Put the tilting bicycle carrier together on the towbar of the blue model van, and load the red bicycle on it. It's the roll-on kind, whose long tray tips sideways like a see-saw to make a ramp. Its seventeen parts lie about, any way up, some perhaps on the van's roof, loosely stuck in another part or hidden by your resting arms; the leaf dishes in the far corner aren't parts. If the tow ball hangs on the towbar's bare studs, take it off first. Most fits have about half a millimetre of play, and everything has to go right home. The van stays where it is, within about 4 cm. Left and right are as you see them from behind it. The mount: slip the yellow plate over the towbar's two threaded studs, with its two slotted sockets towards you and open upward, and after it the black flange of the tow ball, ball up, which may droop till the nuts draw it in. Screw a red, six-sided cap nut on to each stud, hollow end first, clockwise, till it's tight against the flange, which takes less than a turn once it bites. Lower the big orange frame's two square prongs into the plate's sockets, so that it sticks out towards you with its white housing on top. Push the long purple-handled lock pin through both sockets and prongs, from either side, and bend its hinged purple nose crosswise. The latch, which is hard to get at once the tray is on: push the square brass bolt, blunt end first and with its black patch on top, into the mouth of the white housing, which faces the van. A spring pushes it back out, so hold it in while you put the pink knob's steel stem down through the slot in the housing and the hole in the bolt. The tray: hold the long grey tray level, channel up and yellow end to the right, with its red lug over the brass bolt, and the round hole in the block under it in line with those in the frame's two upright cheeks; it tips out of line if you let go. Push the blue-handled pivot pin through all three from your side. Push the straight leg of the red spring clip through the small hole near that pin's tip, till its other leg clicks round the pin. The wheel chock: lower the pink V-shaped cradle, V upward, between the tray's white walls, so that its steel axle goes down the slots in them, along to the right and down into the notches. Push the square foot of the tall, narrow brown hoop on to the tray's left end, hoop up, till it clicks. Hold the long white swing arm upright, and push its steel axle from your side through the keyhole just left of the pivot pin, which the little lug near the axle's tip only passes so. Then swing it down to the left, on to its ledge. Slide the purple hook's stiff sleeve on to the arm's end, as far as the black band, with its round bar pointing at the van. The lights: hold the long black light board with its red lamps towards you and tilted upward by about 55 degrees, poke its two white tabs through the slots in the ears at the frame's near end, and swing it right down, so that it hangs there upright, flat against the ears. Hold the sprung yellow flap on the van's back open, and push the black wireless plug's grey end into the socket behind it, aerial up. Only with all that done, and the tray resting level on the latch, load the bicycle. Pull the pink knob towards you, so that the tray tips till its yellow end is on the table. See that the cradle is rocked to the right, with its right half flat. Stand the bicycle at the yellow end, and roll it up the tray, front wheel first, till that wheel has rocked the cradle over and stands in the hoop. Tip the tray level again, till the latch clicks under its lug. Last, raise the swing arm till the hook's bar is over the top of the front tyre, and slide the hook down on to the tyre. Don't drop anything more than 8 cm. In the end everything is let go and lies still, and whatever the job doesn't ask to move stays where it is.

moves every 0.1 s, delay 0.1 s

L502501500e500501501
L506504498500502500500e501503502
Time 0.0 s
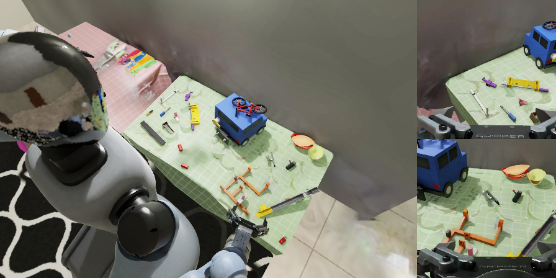C557 R542725321536559572590500456103e439685218 L377687472576559529534502406103e307658363

L513509496501504500500e502507504
L520513494502507500500e504510507
L528517492502509500500e505513510
L534519489502512500500e507516513
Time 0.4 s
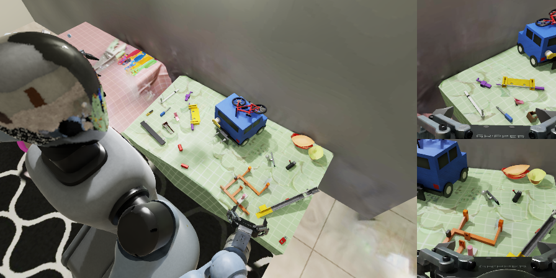C557 R542725321536559572590500456103e439685218 L385693470578559522524505403103e309663366

L540520486504514501500e508518515
L546520485505515501500e510519517
L551520481505518500500e512519520
L554519477506520500500e513519522
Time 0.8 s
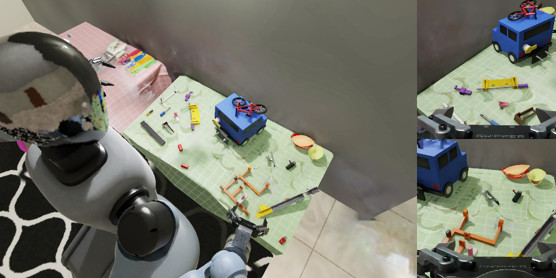C557 R542725321536559572590500456103e439685218 L401701464580559510504511401103e313669371

L556519475508521501500e515519524
L558517471510523502500e517518526
L558514469511525502500e518516528
L556512467512526502500e520513530
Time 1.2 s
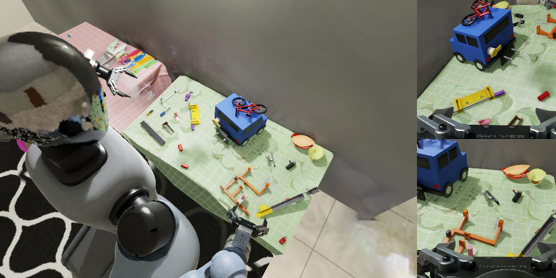C557 R542725321536559572590500456103e439685218 L423709453579561492472524407103e319676382

L552511466513526502500e520511531
L547510465514527503500e521508531
L542510466516528504500e522504533
L537509468517529504500e522500533
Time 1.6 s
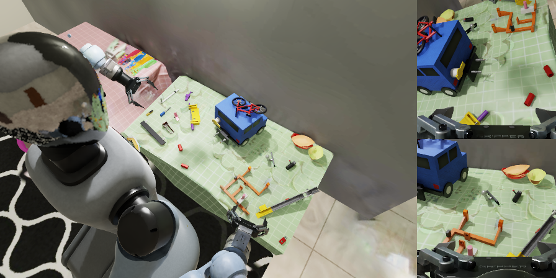C557 R542725321536559572590500456103e439685218 L442715440569569477439539432103e327679394

L530509470517528505500e521497532
L524509475519527505500e520494530
L518508479519527506500e519491529
L512508483519526507500e519489528
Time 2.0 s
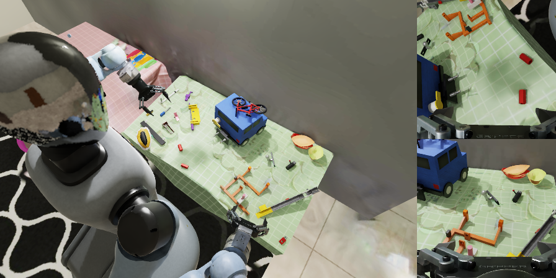C557 R542725321536559572590500456103e439685218 L452720429550582473414546479103e336677407

L508507490520525506500e517486525
L503507494519525507500e515484523
L499506499519523508500e514483522
L497504504518521507500e512482519
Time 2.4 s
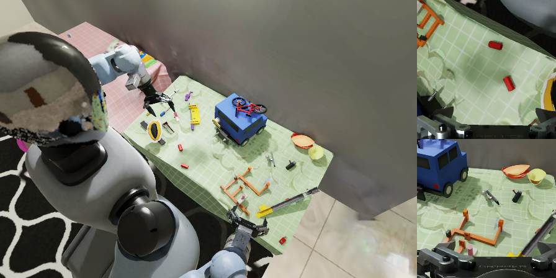C557 R542725321536559572590500456103e439685218 L453723428535592482409538517103e342672416

L494503506517519507500e509482516
L492502510517517508500e508482514
L492500511515516507500e508483513
L493498512514515507500e506484510
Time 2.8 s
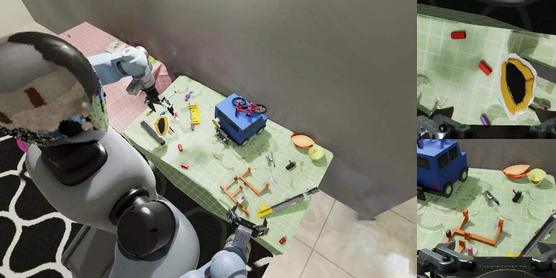C557 R542725321536559572590500456103e439685218 L450725431523597497415521548103e345665422

L492498513513512507500e505485509
L493497511511511505500e503487506
L493497510509509504500e501489504
L494498508507507504500e501491504
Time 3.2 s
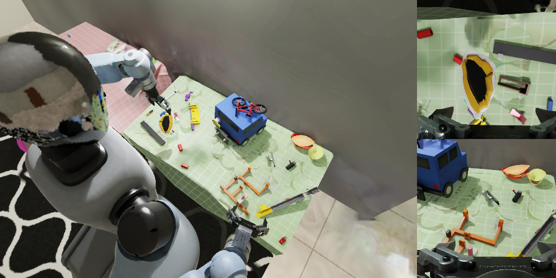C557 R542725321536559572590500456103e439685218 L447724436515598510422506563103e347660425

L496498506505505503500e502493503
L497498504503502502500e501496502
L498499502e500498501
hold
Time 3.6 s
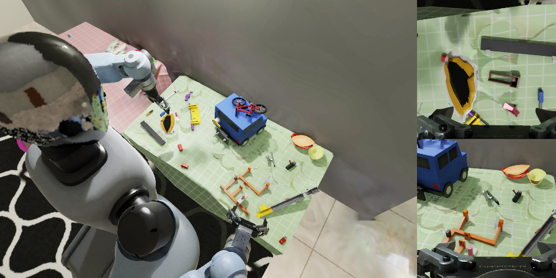C557 R542725321536559572590500456103e439685218 L446723438513598514425500566103e347658426

hold
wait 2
R499499504501499500500e502502500
R497494516503496498500e508507501
R494488534506491496500e516514503
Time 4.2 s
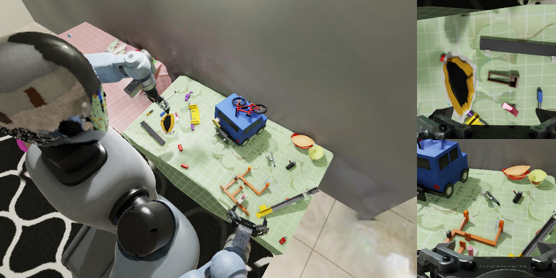C557 R541724324535557574591499458103e441687219 L446723438513598514425500566103e347657426

R489482549508486494500e526521506
R483475560510481491500e534525509
R476468568512477489500e541528512
R467464571512474487500e549529515
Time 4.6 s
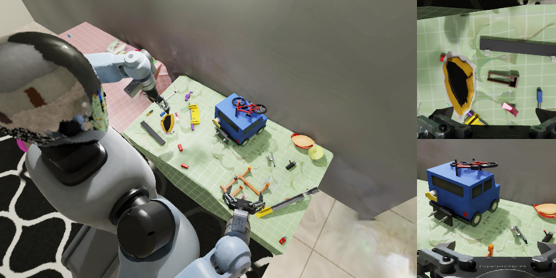C557 R534714347519542589598491483103e454695222 L446723438513598514425500566103e347657426

R457461570512471484500e556527519
R448461565512468482500e562524522
R441466556510466479500e567519526
R437475545508465476500e571512529
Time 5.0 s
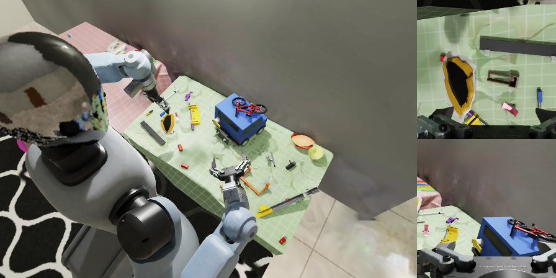C557 R513698374484526595590464525103e478704230 L446723438513598514425500566103e347657426

R437485533505464473500e572504530
R443499519503465470500e573496531
R454511507501466468500e570486529
R469526496497468467500e568478528
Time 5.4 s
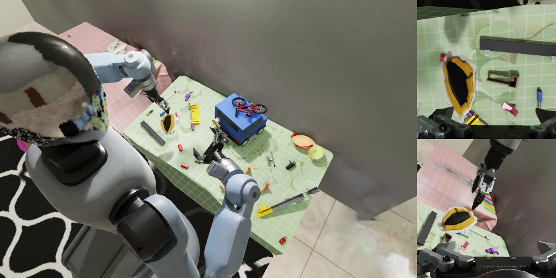C557 R488697382450537579543432559103e507702242 L446723438513598514425500566103e347657426

R489534488495470465500e564470525
R508540481493473464500e557464521
R529542476491476464500e550459516
R545539472490479466500e543456512
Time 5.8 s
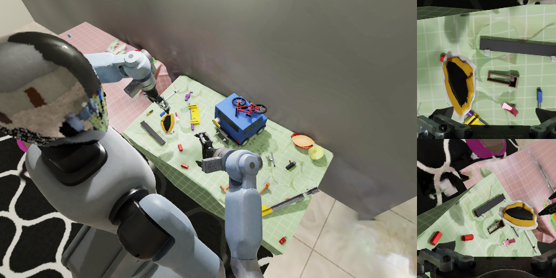C557 R493716373454575548471436571103e532687250 L446723438513598514425500566103e347657426

R560532471489483467500e535455507
R569525470488486468500e528457504
R573516470489489471500e522459500
R572508471489491474500e516462496
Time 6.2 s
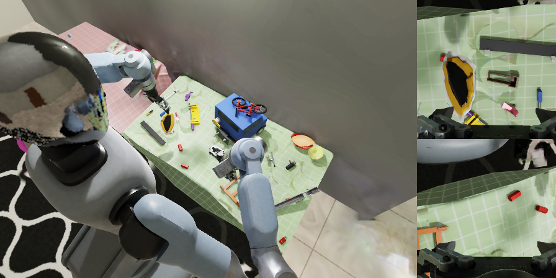C557 R517725361482594530437465570103e543672252 L446723438513598514425500566103e347657426

R568501472490493477500e512467496
R559496475492495481500e507473494
R549495478493497485500e504479494
R535495484495499490500e503485497
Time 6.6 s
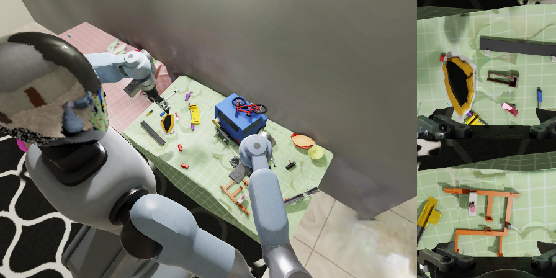C557 R542724351508598517426494567103e547661250 L446723438513598514425500566103e347657426

R520497491497500494500e502491498
R509499496498500497500e501496500
R502500499
hold
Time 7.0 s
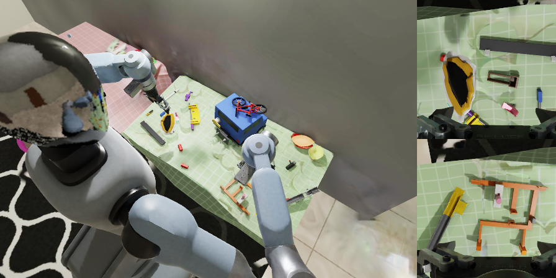C557 R547723349513598514425500567103e547657249 L446723438513598514425500566103e347657426

hold
hold
R511498511503500498500 L510498512503500497500
R521496523506500496500 L521496523505500495500
R520496522505500496500 L521497520504500496500
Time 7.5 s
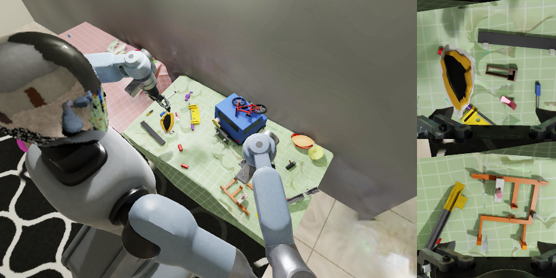C557 R552722353516597518425500566103e548657251 L450722443516597519425499566103e348657426

R519497521505500496500e506491508 L521496520504500495500e508492507
R522495525506500495500e507488508 L524495524505501494500e507488507
R522495519504501495500 L517495523505500496500
R520496521505501496500 L519496521505500496500
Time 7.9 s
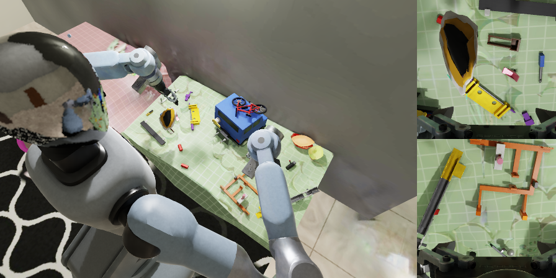C557 R560720362522594525425500566103e550656254 L458721452522594526425500566103e352657429

R520496523505500495500 L522497521505500495500
R518497520505500496500e505490508 L520497519503500495500e508492506
R509499512503500498500e505484503 L511499510e504486506
R512497507501501497500 L507498512503500499500
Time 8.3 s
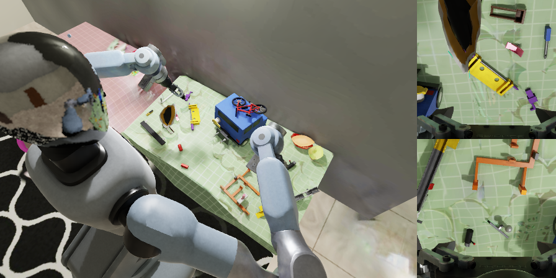C557 R566719370527591531425500567103e551655257 L465719459528591531425501566103e355656430

R511497510502500498500 L510498512503500498500
R510498511503500498500 L511499508501500498500
R509499508e503491503 L509499507501500498500e504491504
R505499507501500499500e503489503 L508499507e502488504
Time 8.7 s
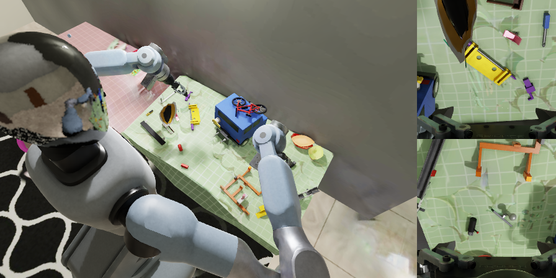C557 R569719374530589534425500567103e552653259 L469719463530589534425501566103e356655431

R506498505501500498500 L504499507502500499500
R505499504 L504499506
R504500505501500499500 L504500503
R505499505 L505500503501500499500
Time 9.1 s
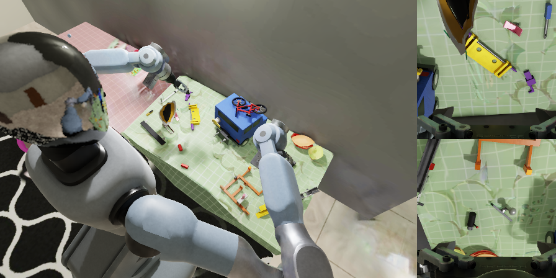C557 R572718376532588535425500567103e553651260 L470718466531588536425500566103e357652432

R504499504501500499500e502491501 L506499504e502491502
R503499503e502488500 L504501500e501489502
R503499500
hold
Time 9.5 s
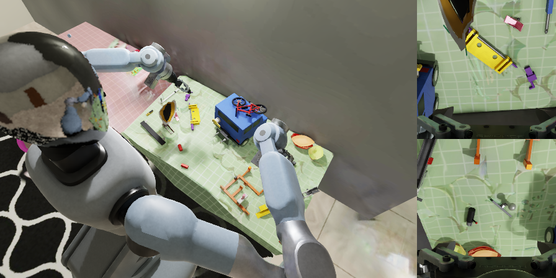C557 R572718377532588536425500566103e553649260 L471718467532587537425499566103e358650433

hold
hold
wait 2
L502509494501507497460
L504518488502514494460
